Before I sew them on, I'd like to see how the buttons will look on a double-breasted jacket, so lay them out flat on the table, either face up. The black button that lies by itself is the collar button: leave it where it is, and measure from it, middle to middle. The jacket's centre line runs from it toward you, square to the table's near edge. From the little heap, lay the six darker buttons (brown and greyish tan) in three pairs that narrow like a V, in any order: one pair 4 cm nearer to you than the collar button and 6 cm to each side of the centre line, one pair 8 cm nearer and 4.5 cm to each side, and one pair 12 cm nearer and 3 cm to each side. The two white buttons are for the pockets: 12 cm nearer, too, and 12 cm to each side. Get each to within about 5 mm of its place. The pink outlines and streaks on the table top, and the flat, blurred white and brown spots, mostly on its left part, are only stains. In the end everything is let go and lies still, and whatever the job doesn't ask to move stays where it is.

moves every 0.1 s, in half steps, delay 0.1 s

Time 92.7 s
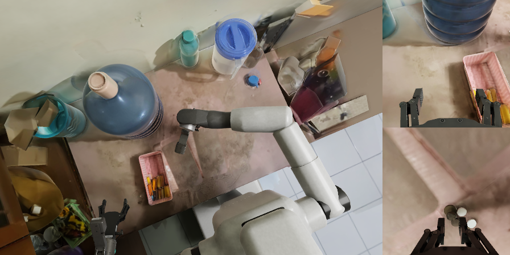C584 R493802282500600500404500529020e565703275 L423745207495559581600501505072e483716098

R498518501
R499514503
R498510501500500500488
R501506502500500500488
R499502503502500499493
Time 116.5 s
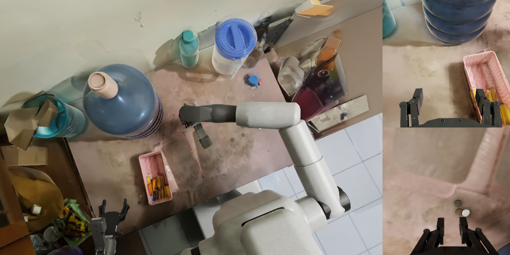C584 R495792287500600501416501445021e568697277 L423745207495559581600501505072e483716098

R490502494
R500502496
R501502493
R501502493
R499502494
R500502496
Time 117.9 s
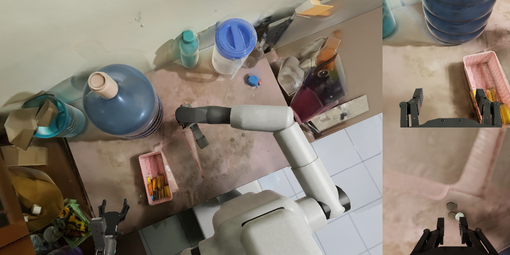C584 R492797286500600501417500444021e565701275 L423745207495559581600501505072e483716098

R502540499
R500530500
R498520501e502528499
R500516500e504528500
R498510496498502501486
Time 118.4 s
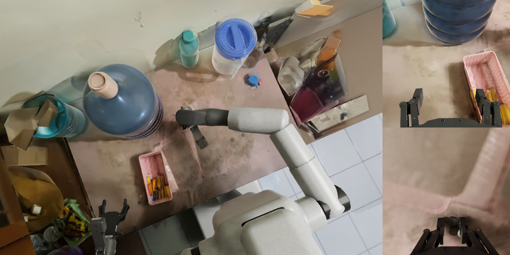C584 R493806286501600501417501444021e563707274 L423745207495559581600501505072e483716098

R498504501498500501486
R499502503500500500492
R498502501500500500495
R498502501500500500495
R500500500500500500495
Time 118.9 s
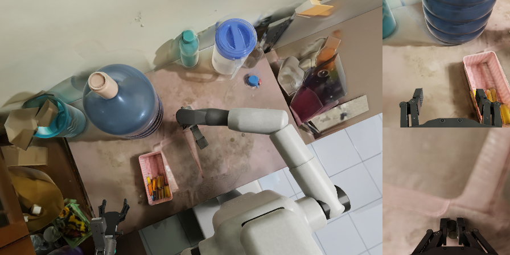C584 R493806286500600500417500444014e564709273 L423745207495559581600501505072e483716098

hold
hold
R500490500
R500478500
R503468501
R505466502
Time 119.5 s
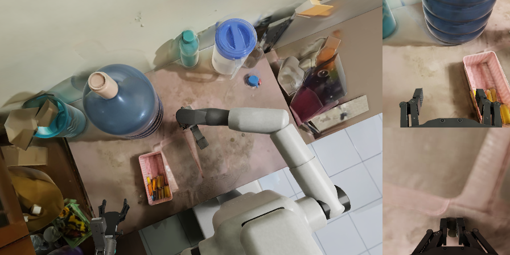C584 R493804285501600500417500444014e565708274 L423745207495559581600501505072e483716098

R527474495
R546480490
R551488490
R545494491
R525498496
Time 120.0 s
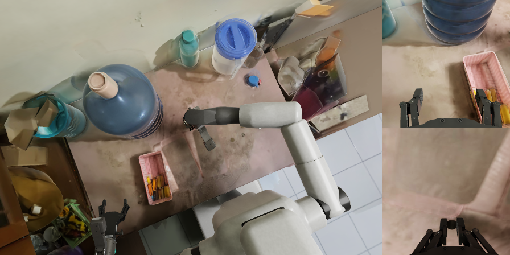C584 R502800283500600500417500445014e573703279 L423745207495559581600501505072e483716098

R508498498
R498496501
R499496503
R500496504
R499498503
hold
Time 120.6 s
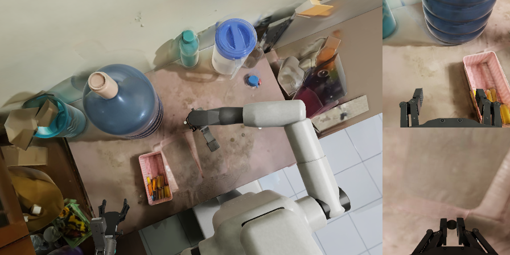C584 R504800283501600500417500444014e577702280 L423745207495559581600501505072e483716098

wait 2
R526500494500516500490
R551502486500532500490
R573502481500540500490
R577502475500542500490
R581502475499544498490e564472511
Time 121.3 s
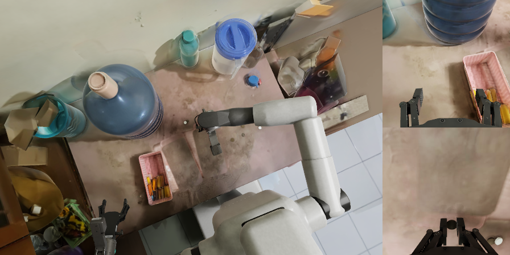C584 R514800281499600501406500466014e586701283 L423745207495559581600501505072e483716098

R580502473499544498490e560470508
R581502479502542499490
R579504474497540499490
R558510478497530499490
R538516486500520500490
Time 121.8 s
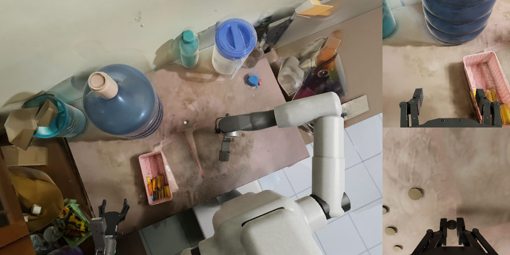C584 R533801275500600501400500505014e602697284 L423745207495559581600501505072e483716098

R520524490498510501490e506500499
R509528496e494502501
R504520500
R502516499
R501510497
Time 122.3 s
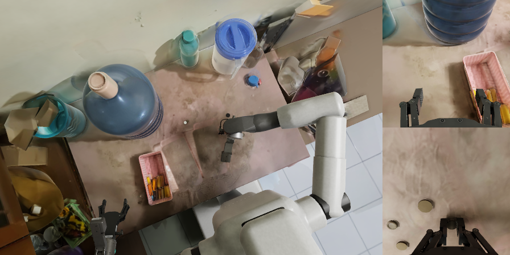C584 R536805274500600500401500512014e604698284 L423745207495559581600501505072e483716098

R502504499
R501502497499498498514
R501500497499498498507
hold
hold
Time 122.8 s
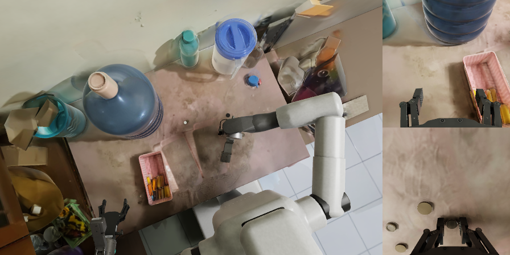C584 R536806274500600500401500511021e604698284 L423745207495559581600501505072e483716098

hold
hold
R500488500
R500476500
R488458504501502502500
R480446505501506502500
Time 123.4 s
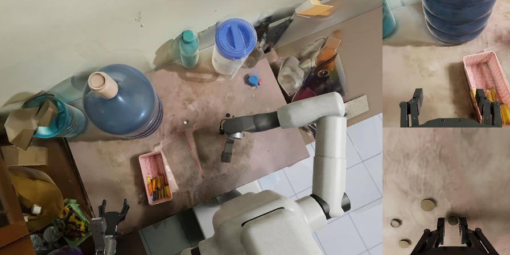C584 R537803274501600499401501511020e603697284 L423745207495559581600501505072e483716098

R444458517503522501500
R411478527503534501500
R386488531501540502500
R380490533501544502500e394512486
R374490534501546502500e388510478
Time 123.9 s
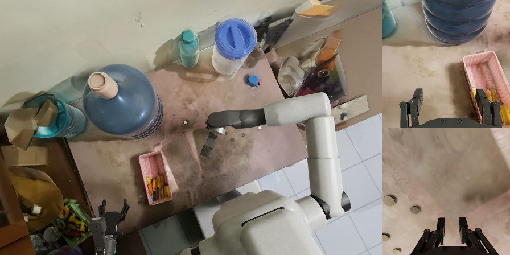C584 R518796279501600500407501536020e590697283 L423745207495559581600501505072e483716098

R375490540503546501500
R387492534500544500500
R398492529500540500500
R424494522501530502500
R445496514501520502500
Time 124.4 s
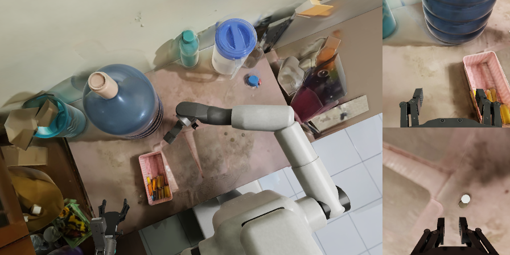C584 R491794287501600500426500568020e565702275 L423745207495559581600501505072e483716098

R473500509500510500500
R489500501
hold
hold
hold
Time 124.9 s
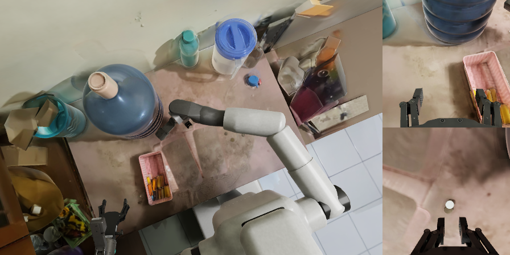C584 R486793288500600500431500572020e559705271 L423745207495559581600501505072e483716098

hold
R499522498500506500500
R499542498500512500500
R500550491496514500500
R497546490496512502500
R496536493498508501500
R498528496
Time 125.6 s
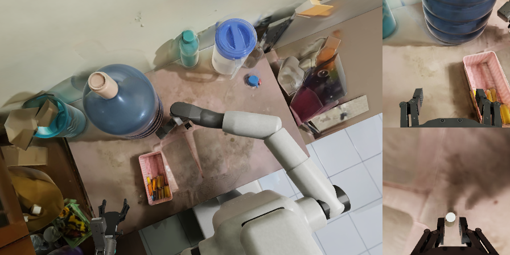C584 R486803288500600501437499578020e560715269 L423745207495559581600501505072e483716098

R497520495
R497514495
R498508496497500499487
R498504496497500499487
R497502499497500499492
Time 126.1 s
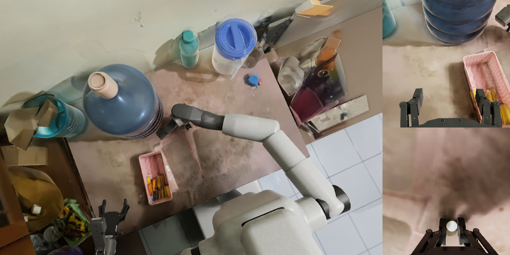C584 R486806288500600501438499578014e560722268 L423745207495559581600501505072e483716098

R497502499499500498495e499492503
R497502499499500498495e499490503
R501502502501498497495
hold
hold
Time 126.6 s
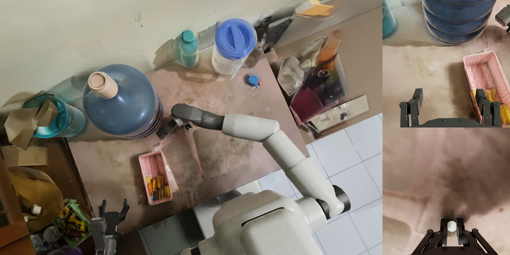C584 R486806288500600501438499578013e560722268 L423745207495559581600501505072e483716098

hold
hold
hold
R500490500
R500480500
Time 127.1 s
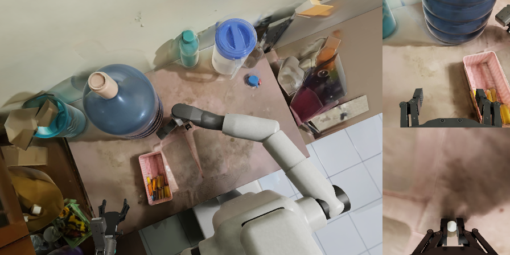C584 R486806288500600500438500578013e561721268 L423745207495559581600501505072e483716098

R502470499
R504464498e515466521
R521472485e538466535
R540480482
R545490473
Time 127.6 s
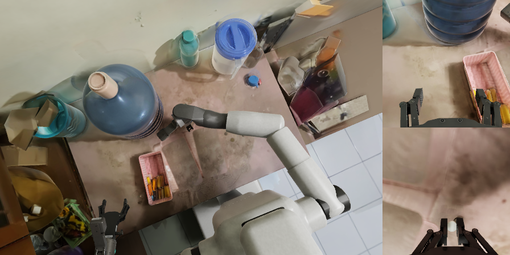C584 R489801285500600499438501579013e564717272 L423745207495559581600501505072e483716098

R535494471
R517496485e523482515
R504498496e508482507
R500496509
hold
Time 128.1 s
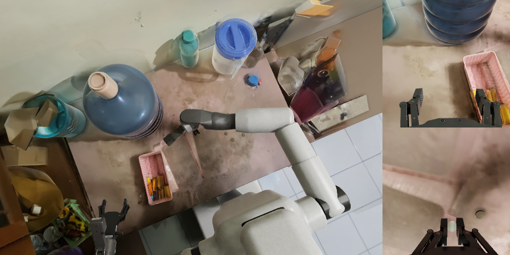C584 R495800280500600499438501578013e571715276 L423745207495559581600501505072e483716098

R499496503
R499496503
hold
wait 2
R522500482501498502490
R546502461501496502490
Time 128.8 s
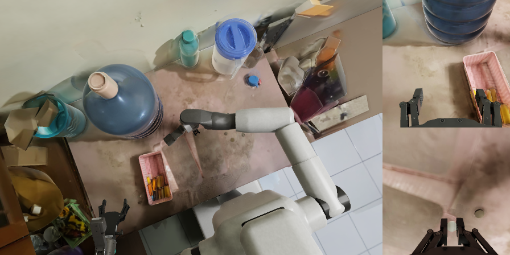C584 R496799280500600500437500578012e573714277 L423745207495559581600501505072e483716098

R571504435498492501490
R585504419498490501490e572492524
R590504417498490501490e570490519
R589502424501490497490
R567508442499492498490
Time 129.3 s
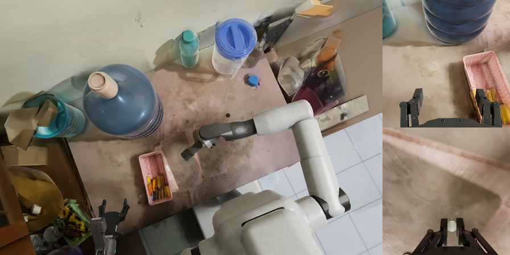C584 R514800265499600500433499574012e588714282 L423745207495559581600501505072e483716098

R546514454498494501490
R527524478
R512530487
R503526496
R501518497
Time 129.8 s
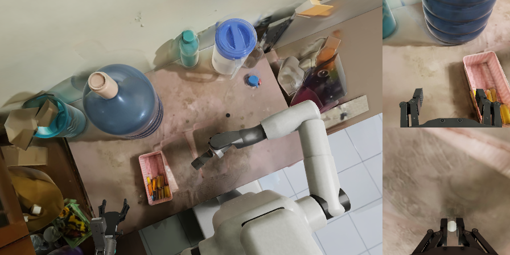C584 R522804258499600500431499572012e595717282 L423745207495559581600501505072e483716098

R501508497
R501504497e494494501
R501502497499500498514e492492502
R500500500502500499509
R500500500500500500507
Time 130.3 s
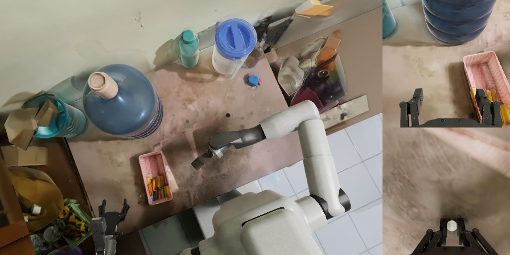C584 R522806257499600500431499572017e594717282 L423745207495559581600501505072e483716098

hold
hold
hold
hold
R500486500
R500474500
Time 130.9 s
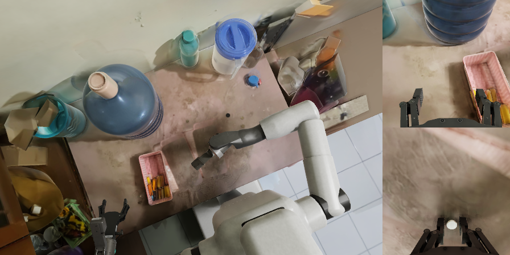C584 R523806257499600500431500572021e594717282 L423745207495559581600501505072e483716098

R487458513
R475452526
R442470558
R418490582
R408498598e419470487
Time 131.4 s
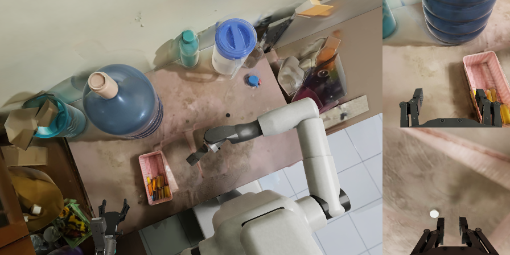C584 R515798264499600499430500572021e589711282 L423745207495559581600501505072e483716098

R407500600e411474480
R413500599
R420500590
R440500568
R458502550
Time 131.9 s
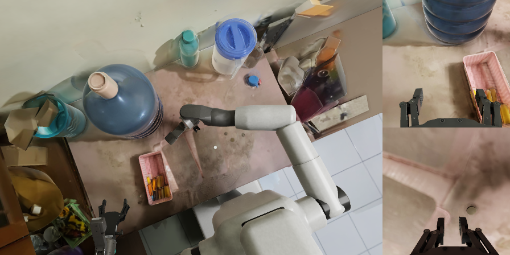C584 R493798285499600499430500572021e569707277 L423745207495559581600501505072e483716098

R481502525
R494500510
R501502502
hold
hold
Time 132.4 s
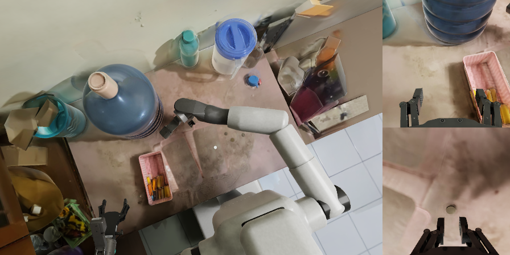C584 R489798290499600500431500572021e563709273 L423745207495559581600501505072e483716098

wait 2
R500516500
R500532500
R502536499
R500530500
R500520500
R500514500
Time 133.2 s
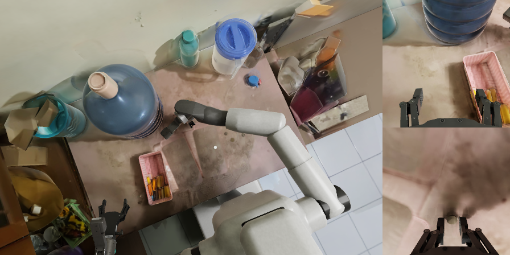C584 R489805290499600500431500572021e562712272 L423745207495559581600501505072e483716098

R499508503500500500487
R499504503500500500487
R500502500502500499491
R500502500500500500495
R500502500500500500495
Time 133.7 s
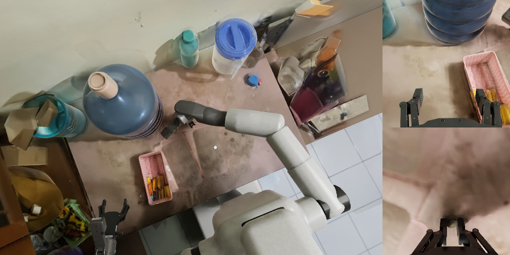C584 R489806290499600500431500572014e562713271 L423745207495559581600501505072e483716098

R500502500500500500495
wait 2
R500490500
R500480500
R504470500
R507464501
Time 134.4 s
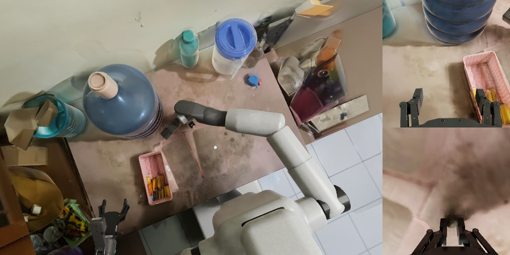C584 R489805290500600500431500572014e563712272 L423745207495559581600501505072e483716098

R528470497
R546478493
R550488493
R542492490
R524494495
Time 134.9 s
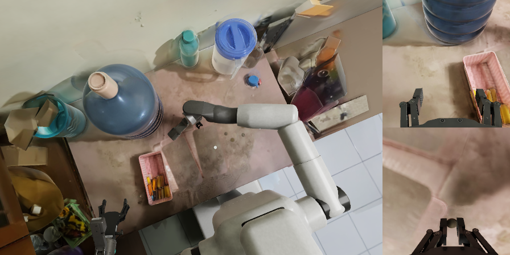C584 R499800288500600500431500572014e572708278 L423745207495559581600501505072e483716098

R506494499e506486504
R496494502e497486499
R498496505
R499496503
R499496503
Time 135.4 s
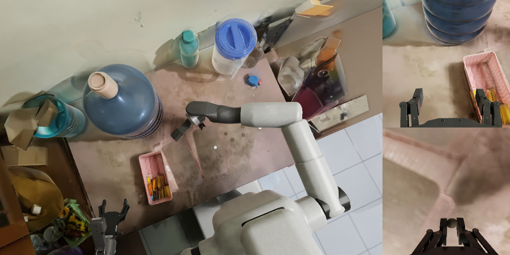C584 R501800288500600500431500572014e575706279 L423745207495559581600501505072e483716098

R499496503
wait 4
R527502495500486500490
R555502488500472500490
R582504486500460500490
R591504481500454500490
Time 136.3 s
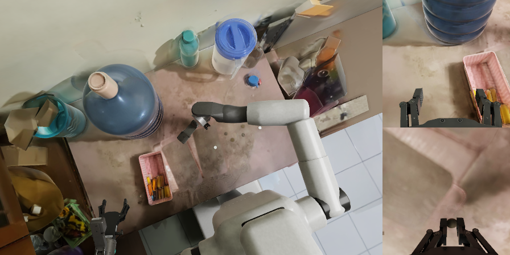C584 R508800287499600500422499562014e581704281 L423745207495559581600501505072e483716098

R593504480501456497490
R590504479501456497490e566462507
R569510486500466500490
R550516493500478500490
R524524495499490498490
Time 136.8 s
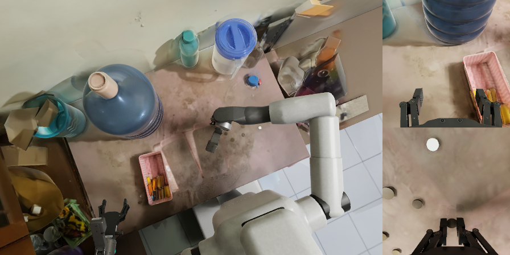C584 R527801283499600500405499531014e597697284 L423745207495559581600501505072e483716098

R510528497
R501524497
R501518497
R500510500
R502506499
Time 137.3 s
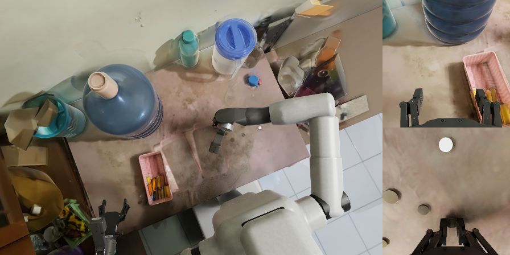C584 R529806282500600499404500528014e598699284 L423745207495559581600501505072e483716098

R502502499500500500514
R502502499500500500509
R502502499500500500506
hold
hold
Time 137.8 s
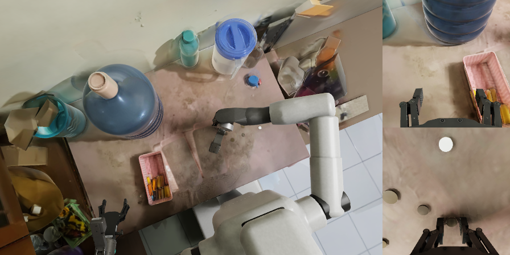C584 R529806282499600499404500528022e598699284 L423745207495559581600501505072e483716098

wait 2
R500488500
R500474500
R501448502
R504432503
R514426506503476501540
R524430508503454501540
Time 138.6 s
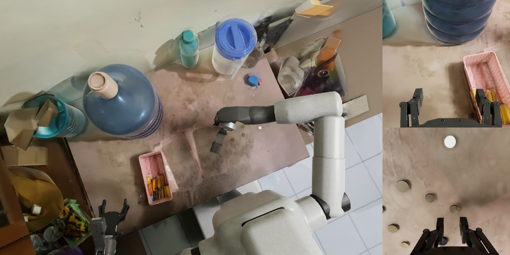C584 R531796282500600499403500525028e602693284 L423745207495559581600501505072e483716098

R532430511500448500538
R537430511500448500519e538436483
R533438512503456501508e531438482
R529444512503462501500
R516470505502480499500
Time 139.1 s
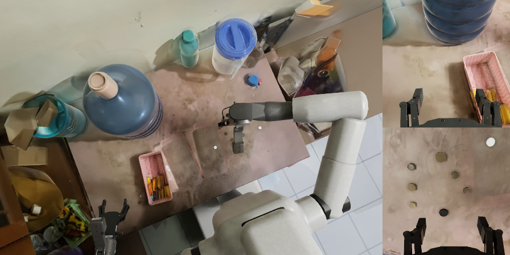C584 R539780284499600499402499481071e610680281 L423745207495559581600501505072e483716098

R504488504
hold
hold
hold
hold
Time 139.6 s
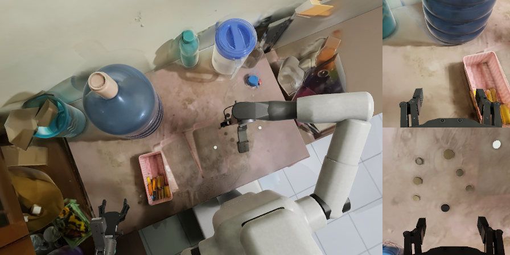C584 R540778284500600500403500476072e612678280 L423745207495559581600501505072e483716098

hold
hold
hold
hold
hold
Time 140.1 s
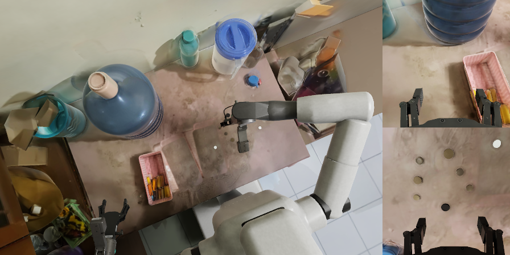C584 R540777284500600500403500476072e612678280 L423745207495559581600501505072e483716098

hold
hold
hold
hold
hold
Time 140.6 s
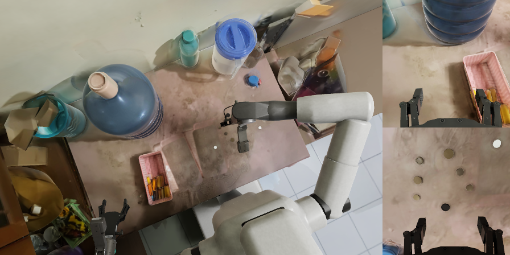C584 R540777284500600500403500476072e612678280 L423745207495559581600501505072e483716098

done
